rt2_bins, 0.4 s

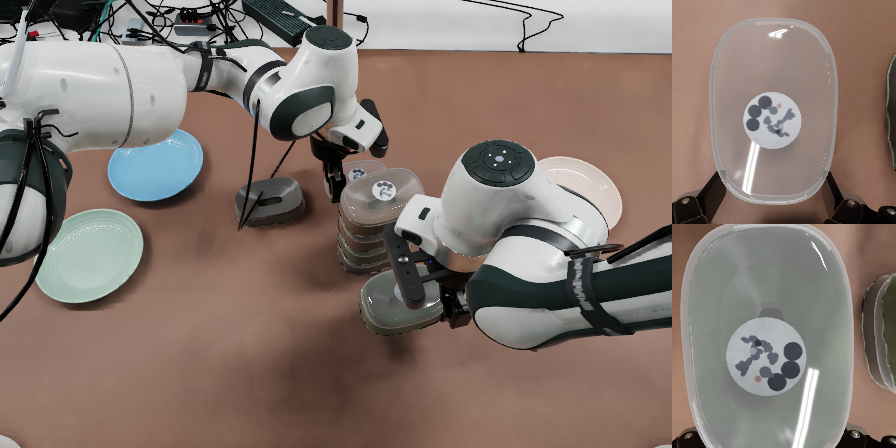R 289 -173 84, -1 -1 -100, 97 26 -2, 82. L 554 7 25, -3 -3 -100, -97 -23 3, 80. Camera 0 0 802, 51 0 -86, 1 -100 1

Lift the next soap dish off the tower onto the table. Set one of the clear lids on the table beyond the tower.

0 125 127 101 127 128 125 45 126 130 121 127 129 129 54
